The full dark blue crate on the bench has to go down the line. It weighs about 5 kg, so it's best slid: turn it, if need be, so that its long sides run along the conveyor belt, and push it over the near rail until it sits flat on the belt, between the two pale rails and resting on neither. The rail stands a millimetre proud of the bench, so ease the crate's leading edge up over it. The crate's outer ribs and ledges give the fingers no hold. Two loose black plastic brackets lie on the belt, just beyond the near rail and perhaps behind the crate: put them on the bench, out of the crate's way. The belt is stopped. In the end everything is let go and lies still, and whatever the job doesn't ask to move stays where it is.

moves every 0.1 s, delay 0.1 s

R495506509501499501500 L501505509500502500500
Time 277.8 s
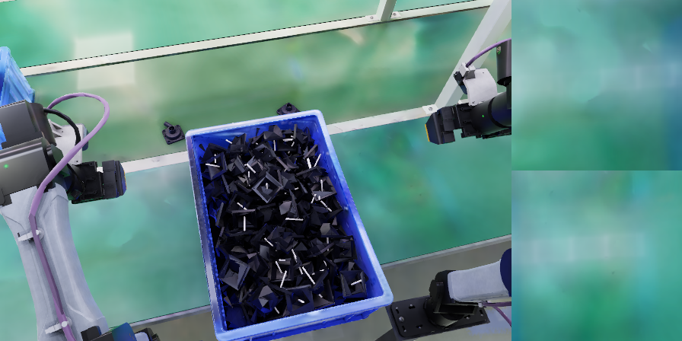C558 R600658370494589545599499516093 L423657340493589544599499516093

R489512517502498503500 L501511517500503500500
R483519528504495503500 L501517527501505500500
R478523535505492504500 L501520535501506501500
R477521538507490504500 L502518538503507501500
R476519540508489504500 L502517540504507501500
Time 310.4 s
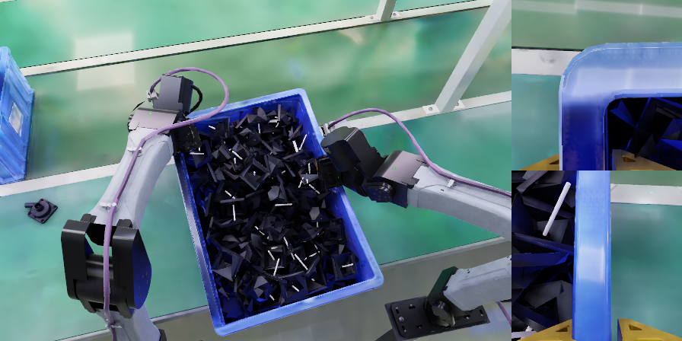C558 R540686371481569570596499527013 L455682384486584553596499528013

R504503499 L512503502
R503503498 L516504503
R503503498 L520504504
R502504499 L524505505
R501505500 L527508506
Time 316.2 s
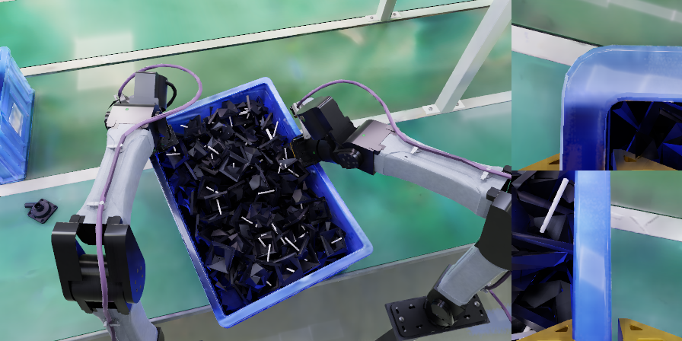C558 R526685382473573563591497542013 L440682381476586546588500547014

R490481515514500504490 L501555492488502495490
R489484514514500503490 L501555494489502494490
R489487514513500502490 L503553495490503494490
R489490513512499502490 L506551497490503494490
R489493511511499501490 L507548498491503494490
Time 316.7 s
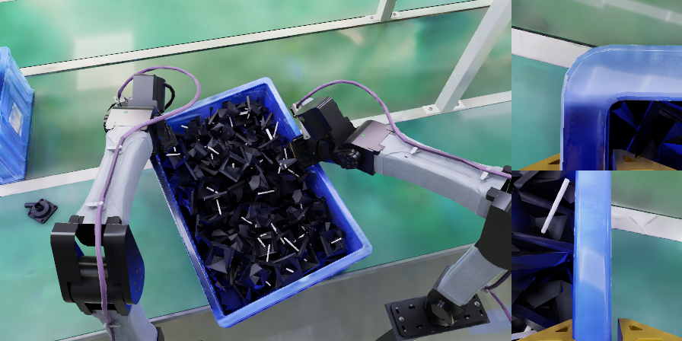C558 R526685382473573563591497542013 L440683382477585547589499546013

R489496510510498501490 L507546500492503494490
R489498509509498500490 L508544501493503494490
R489500509509498500490 L509543502494503493490
R489503508508497499490 L510541503495504493490
R488505506507497499490 L510538505496504493490
R489506506507497499490 L510537505496504493490
R488506506507497499490 L510537505496503493490
R488506506507497499490 L509537505496503493490
R488506506507497499490 L509537505496503493490
R488506506507497499490 L508537505496503493490
R489506506507497499490 L508537505496503493490
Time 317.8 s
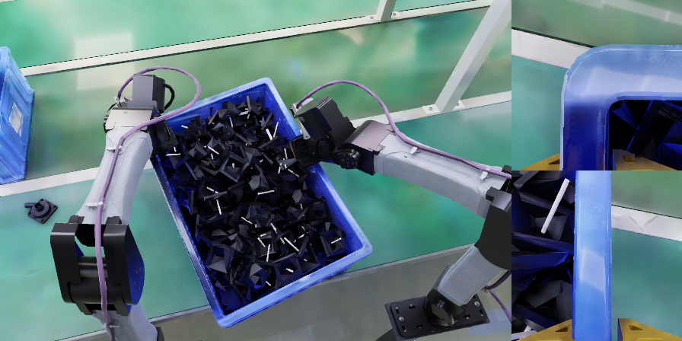C558 R526685382474573563591497542013 L440683382478585547589498545013

R489505506507497499490 L509536504496503493490
R489502505507497499490 L509532504496502493490
R489499505508497500490 L509527503496502494490
R490495505508497500490 L508522503497501494490
R491492506508497501490 L508519504497500495490
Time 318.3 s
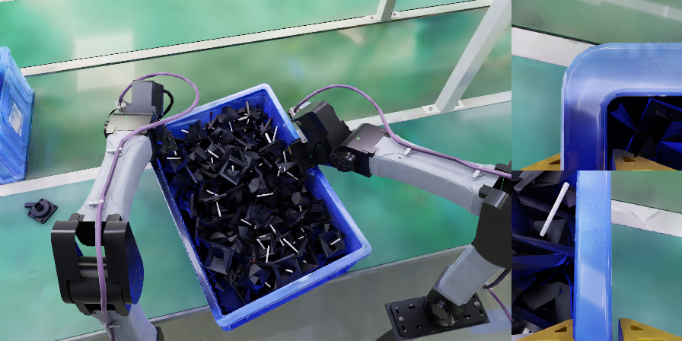C558 R526688382475574562591496542014 L440687382479586547590498544013

R491491506507497501490 L508516504498500495490
R491490506507497501490 L508514504498500495490
R491488505507497502490 L508512503499500495490
R491486505507497502490 L507509502499500496490
R490484505507497503490 L507506501500500496490
